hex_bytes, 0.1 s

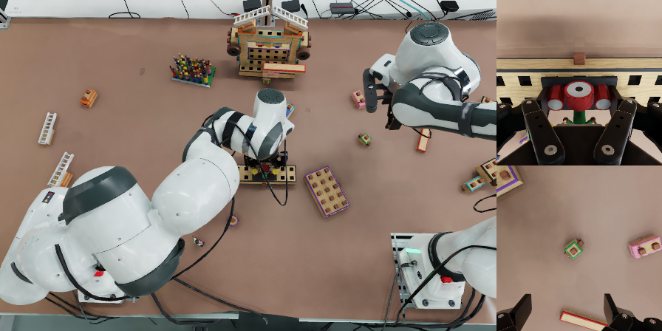R 432 838 454, 17 99 0, 3 0 100, 82. L 50 986 322, -1 97 -24, 100 0 -2, 69. Camera 1044, -1 95 33, 100 1 0

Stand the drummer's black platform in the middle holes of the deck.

8008008008008008001207FD7FF7FC800800800AD0
